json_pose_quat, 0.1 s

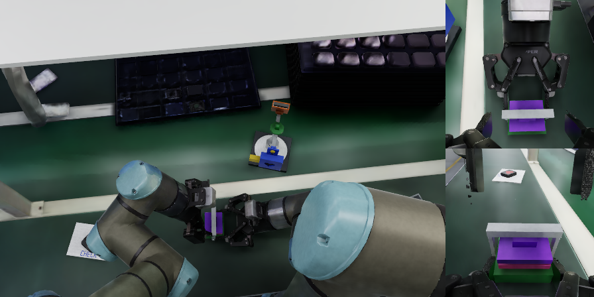R 320 -17 17, 8 81 -59, 100 -9 1, 67. L 324 11 99, -3 -42 -91, -100 9 -1, 88. Camera 72 2 1024, 43 -5 -90, -11 -99 0
{"right": {"position": [0.320, -0.017, 0.017], "rotation": [0.304, -0.656, -0.603, -0.337], "gripper": 0.067}, "left": {"position": [0.324, 0.011, 0.099], "rotation": [0.157, 0.658, -0.722, 0.147], "gripper": 0.088}}

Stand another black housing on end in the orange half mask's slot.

{"right": {"rotation": [0.303, -0.656, -0.603, -0.338], "gripper": 0.058}, "left": {"position": [0.345, 0.004, 0.101], "rotation": [0.141, 0.630, -0.749, 0.148]}}
